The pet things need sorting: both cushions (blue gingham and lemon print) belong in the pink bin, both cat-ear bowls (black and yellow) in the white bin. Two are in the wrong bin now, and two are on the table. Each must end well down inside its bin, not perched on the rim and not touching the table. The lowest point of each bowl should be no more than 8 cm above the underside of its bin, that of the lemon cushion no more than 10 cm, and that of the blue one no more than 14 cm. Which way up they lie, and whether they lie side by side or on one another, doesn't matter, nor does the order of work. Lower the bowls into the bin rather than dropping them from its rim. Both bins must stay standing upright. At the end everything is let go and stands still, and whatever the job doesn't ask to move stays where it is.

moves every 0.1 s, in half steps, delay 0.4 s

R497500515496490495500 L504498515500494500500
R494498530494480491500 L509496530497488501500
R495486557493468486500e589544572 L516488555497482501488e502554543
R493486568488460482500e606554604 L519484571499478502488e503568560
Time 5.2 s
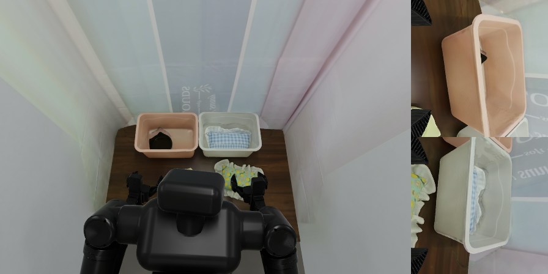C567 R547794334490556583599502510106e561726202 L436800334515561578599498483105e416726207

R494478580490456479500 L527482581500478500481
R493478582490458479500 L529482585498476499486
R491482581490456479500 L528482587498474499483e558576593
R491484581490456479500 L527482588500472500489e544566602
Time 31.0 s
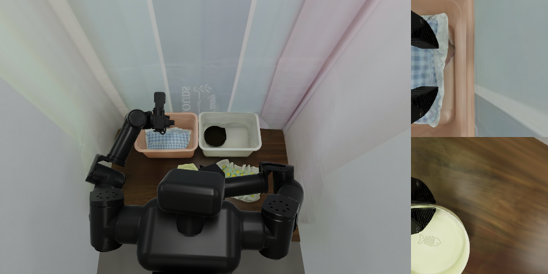C567 R484820320476597501463490592004e573739306 L448804400498593537600501501053e409741312

R501494503e499504494 L502490501
Re500506493 L502494501
L502496501
hold
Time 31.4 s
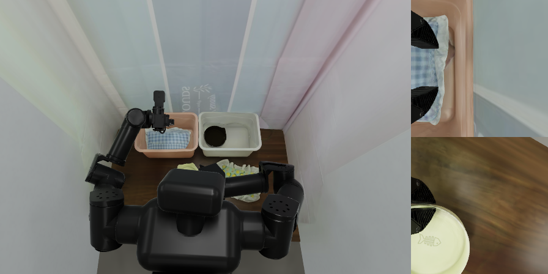C567 R484818319476597501463490592004e573739307 L448801400498593537600501501053e409741312

hold
hold
hold
hold
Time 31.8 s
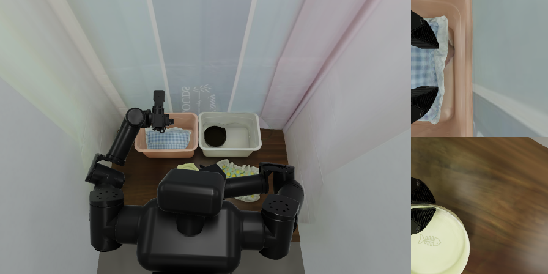C567 R484818320476597501463490592004e573739306 L448800400499593537600501501053e409741312

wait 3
R511478512503506499496
R523458523506512502496
R535430541511520505496 L500490483
R545414548511524505496 L501480467
R551410556510524507496 L509476441501500496511
R555416562510524507496 L516472424501500491511
R566432569508522503496 L532480418502500487513
R571446573504516501496 L545486419502502482508e458512440
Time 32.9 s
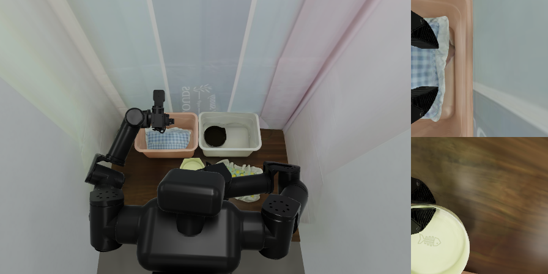C567 R489811324476597507471486595004e577737306 L449798399499593537600501501053e409741312

R580466581498512499496 L557494420500504478509e456506441
R582478585495510497496 L557498423502504479506
R589488590493508496496e538472483 L566500421501504477509
R587492588493506496496e531474487 L563498422502504475506
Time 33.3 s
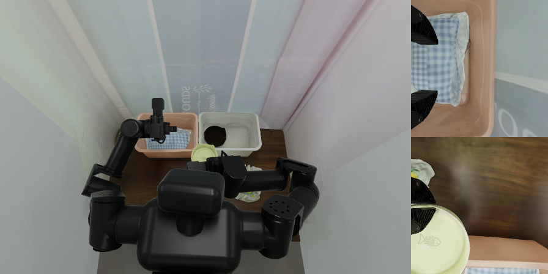C567 R503794337476595517489480597004e587730305 L454791384507592539600493501065e405747300

R591498586492508494496 L563496425502504475509e485510434
R590498585492508494496 L562498423501504477506e486506435
R589494590495508494496 L563504425501504477509
R589494587492506494496 L568508425500504476506
